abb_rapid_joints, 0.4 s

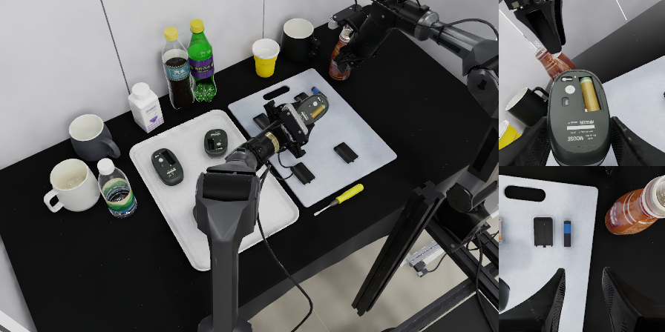R joints 2 97 -83 0 61 -1, 399 -281 146, 34 2 -94, 7 -100 0, 36. L joints -39 122 -70 50 -45 7, 360 -122 89, 31 -93 -21, -80 -13 -59, 57. Camera -196 373 952, 48 -30 -83, -53 -85 0
T_ROB_R: MoveAbsJ [1.8,97.2,-82.9,0.0,60.7,-1.2], vmax, fine, tool0;
T_ROB_R: g_MoveTo 35.5;
T_ROB_L: MoveAbsJ [-38.7,122.1,-69.8,50.4,-45.3,6.9], vmax, fine, tool0;
T_ROB_L: g_MoveTo 57.1;

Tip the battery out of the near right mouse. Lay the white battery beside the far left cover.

T_ROB_R: MoveAbsJ [1.7,97.2,-82.8,0.0,60.7,-1.3], vmax, fine, tool0;
T_ROB_R: g_MoveTo 36.4;
T_ROB_L: MoveAbsJ [-37.5,125.6,-76.3,58.7,-44.2,5.0], vmax, fine, tool0;
T_ROB_L: g_MoveTo 16.0;
